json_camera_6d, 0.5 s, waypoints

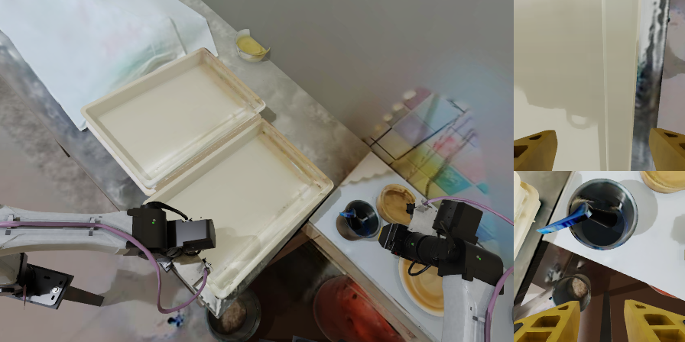R 330 165 744, -12 5 99, 92 37 9, 30. L -179 186 750, 2 30 95, -73 65 -19, 61. Camera 884, 22 -44 -87
{"right": {"position": [0.330, 0.165, 0.744], "rotation": [0.363, -0.928, 0.089, 0.925, 0.370, 0.090], "gripper": 0.030}, "left": {"position": [-0.179, 0.186, 0.750], "rotation": [0.680, 0.694, -0.237, -0.733, 0.653, -0.193], "gripper": 0.061}}

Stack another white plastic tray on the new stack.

{"right": {"position": [0.329, 0.166, 0.737], "rotation": [0.315, -0.946, 0.079, 0.944, 0.321, 0.082], "gripper": 0.030}, "left": {"position": [-0.183, 0.195, 0.766], "rotation": [0.692, 0.686, -0.224, -0.722, 0.661, -0.207], "gripper": 0.038}}
